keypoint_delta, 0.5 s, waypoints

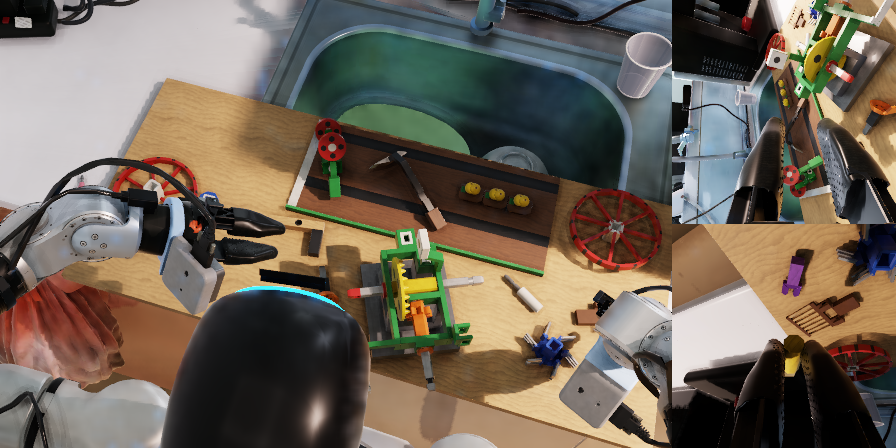R 314 740 252, 35 91 22, -71 10 70, 12. L -67 657 336, 90 42 11, -34 84 -41, 23. Camera 860, 0 88 47, 100 0 0

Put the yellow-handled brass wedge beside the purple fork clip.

R522579437482492555496485533 L500500500499504498502496501
